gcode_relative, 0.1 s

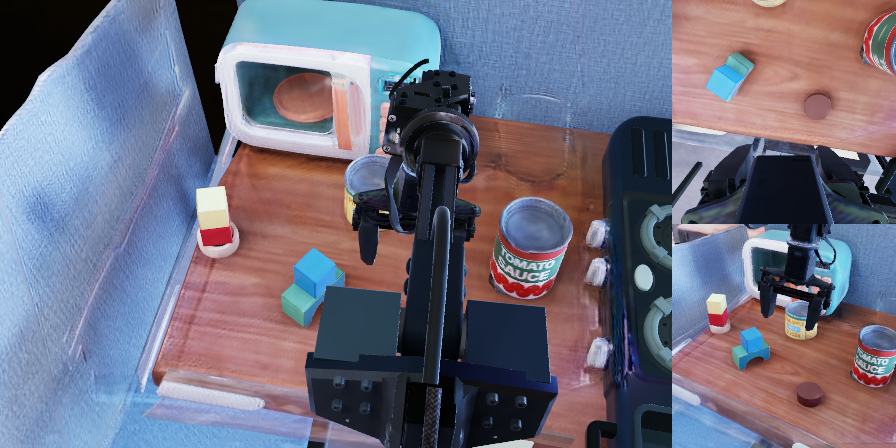R 305 39 144, -16 6 -99, 14 -99 -8, 56. Camera -108 13 730, 58 12 -80, 21 -98 0

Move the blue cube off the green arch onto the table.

G91 G1 X3.8 Y17.8 Z-6.7 A0.0 B-2.1 C11.6 S56.0
